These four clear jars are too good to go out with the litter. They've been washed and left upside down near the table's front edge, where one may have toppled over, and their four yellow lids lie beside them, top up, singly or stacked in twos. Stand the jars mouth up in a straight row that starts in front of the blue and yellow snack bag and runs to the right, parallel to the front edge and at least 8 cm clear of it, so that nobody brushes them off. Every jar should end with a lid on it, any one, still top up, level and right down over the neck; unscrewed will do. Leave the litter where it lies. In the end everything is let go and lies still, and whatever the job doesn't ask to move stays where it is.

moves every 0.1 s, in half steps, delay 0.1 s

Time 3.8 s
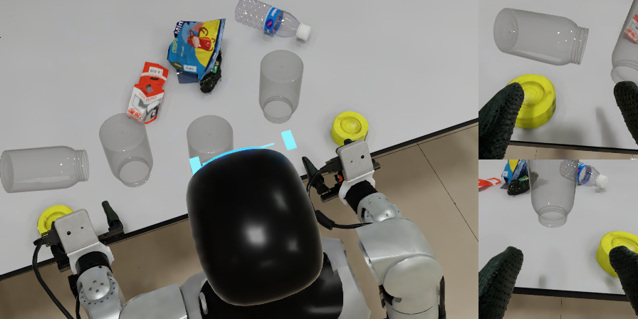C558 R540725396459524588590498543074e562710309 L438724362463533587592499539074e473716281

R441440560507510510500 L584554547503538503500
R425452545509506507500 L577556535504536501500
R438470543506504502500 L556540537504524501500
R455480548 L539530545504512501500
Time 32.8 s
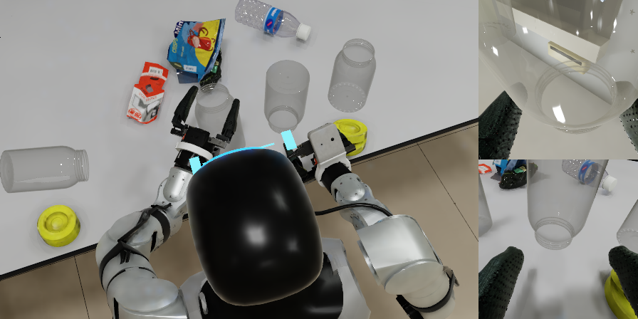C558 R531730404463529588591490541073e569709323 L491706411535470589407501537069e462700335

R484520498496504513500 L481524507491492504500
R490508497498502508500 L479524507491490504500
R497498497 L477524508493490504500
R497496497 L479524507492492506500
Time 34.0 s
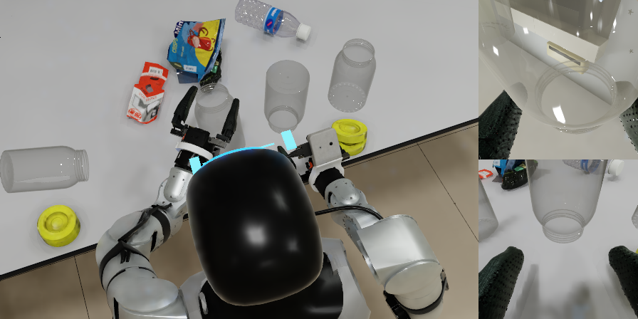C558 R529734404463529588592501539073e565710323 L491706411534470589407502537069e462700335

L481524507491492504500
L481524507491492504500
R493518523 L486512504493494502500
R484536548 L493498502497496503500
R479544567 L498492501499498504500
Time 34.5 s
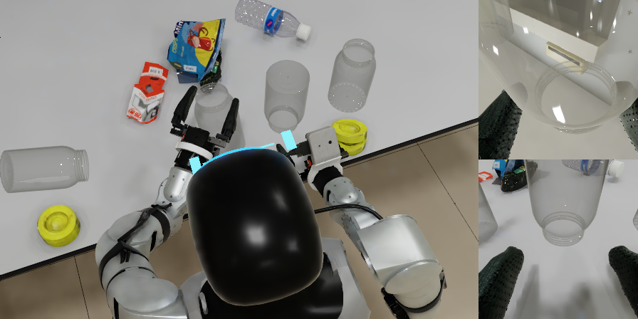C558 R527734406463528588592502538073e564710325 L490706411534471589407502536069e461700336

R480544569 L498486501500500506500
R483532560500500494500 L496486507505498512500
R488524551498500493500 L495486511508498517500e506482516
R490514537 L487488517512494522500e514484516
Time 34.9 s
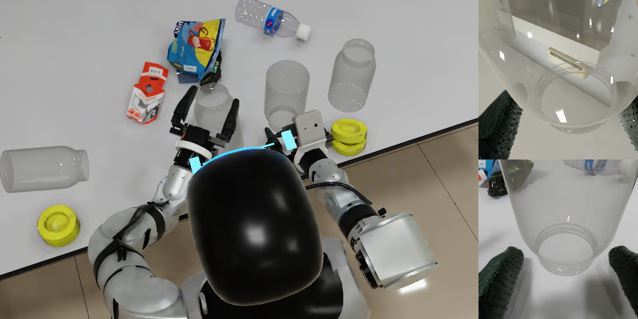C558 R523739418463527589592502538073e556710337 L491707411536474590407498537069e459698336

R490508528 L484488518512494522500
R496508515 L479490515511492513500
R498504508 L483490510509494507500
R497500503501498498494 L488488507506496502500
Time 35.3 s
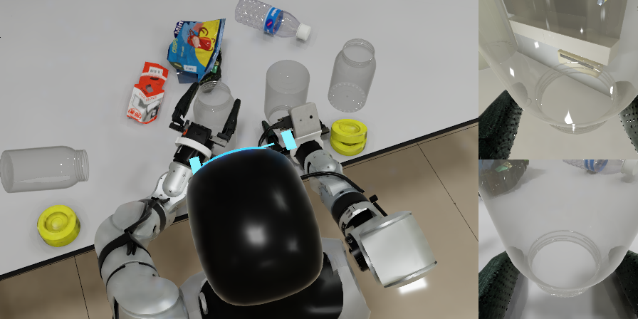C558 R522741422464529589593502538073e553708342 L491707413539475589408486536069e462697338

R495496503501498498494 L490488505506496502500
R495496505501498498488 L490488505
R495496505501498498488 L490488505504496501500
R495488503502498499494 L490488505
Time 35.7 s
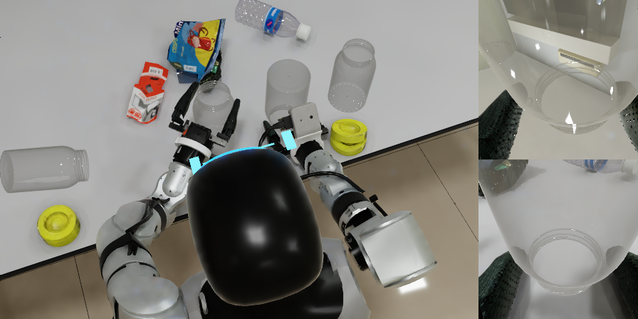C558 R522741423463529588593502538069e553708342 L491707413539475589408485536069e462697338

R498480501501498498494 L492488506
R498472501502498499494 L495488503
R499472502501500498504 L495488503
R499484502 L498490501
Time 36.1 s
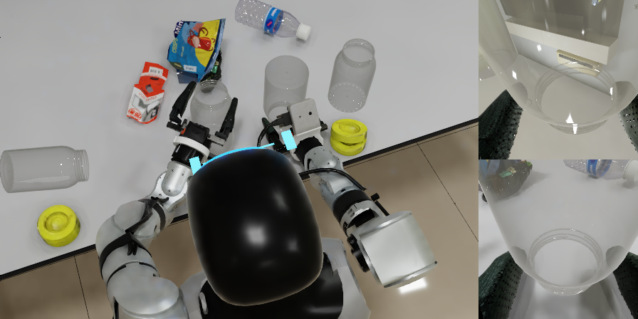C558 R521739423462529588592501539068e554708342 L490707413537475589407484534069e462697338

R499490502 L500492500
L502492501
R502496501 L502494501
hold
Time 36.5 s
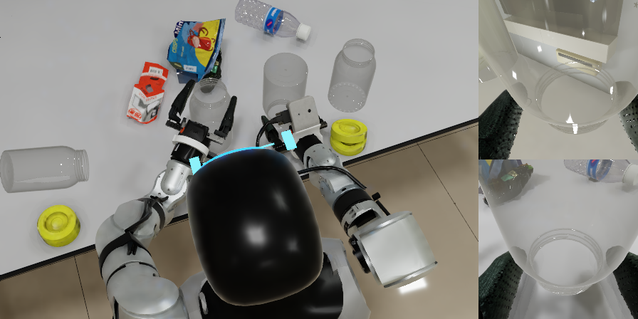C558 R521737423463530588592501539068e554708342 L490706414537474589407484534069e462697338

hold
hold
hold
hold
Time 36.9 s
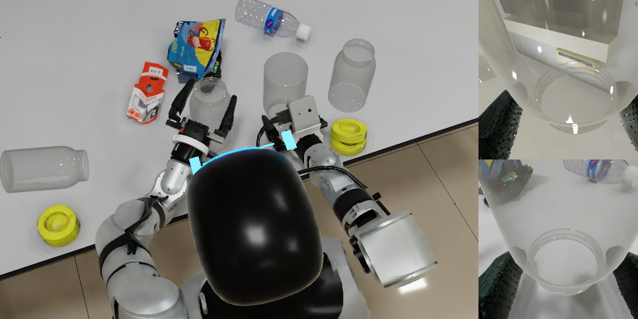C558 R521737423463529588592500539068e555708342 L490706414537474589407484534069e462696338

R501484504506498493500 L499504496
R501468511511496484500 L498506493
R498446520523490463500 L498510491
R496434528532486445500 L496516491
R493416538544482427500 L496516493499500502514
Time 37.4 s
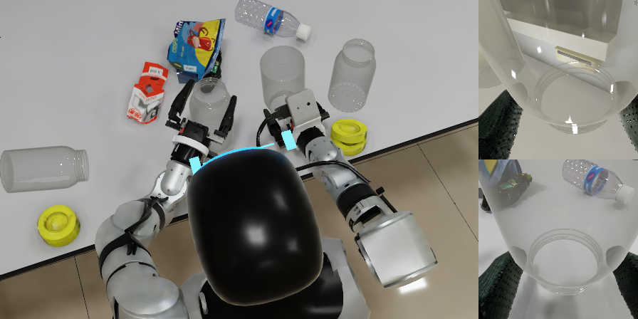C558 R522731425463527589590485541068e557707343 L490706413537473589407485534069e462697338

R492408541546482418500 L497510497499500502506
R501410540549484410500 L496508499
R510416536550488406500 L501508498
R522422533550490404500 L497504497496500501500
